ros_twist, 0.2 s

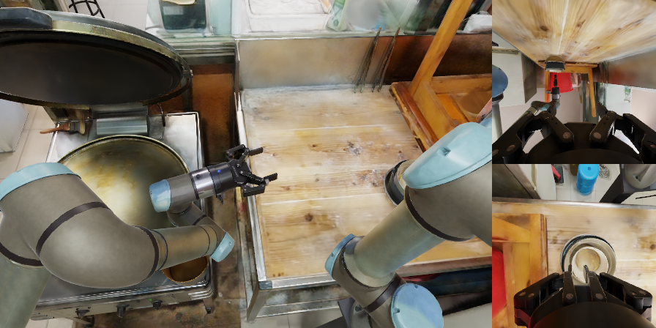R 333 -744 167, 1 7 -100, 12 99 7, 27. L 438 -210 238, 14 -99 0, 99 14 0, 88. Camera 6 1 940, 52 -17 -83, -25 -97 5

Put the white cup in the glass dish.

right_twist: {linear: {x: -0.114, y: 0.113, z: 0.262}, angular: {x: 0.00, y: 0.00, z: 0.00}}
right_gripper: {position: 0.028}
left_twist: {linear: {x: 0.000, y: 0.000, z: 0.000}, angular: {x: 0.00, y: 0.00, z: 0.00}}
left_gripper: {position: 0.088}
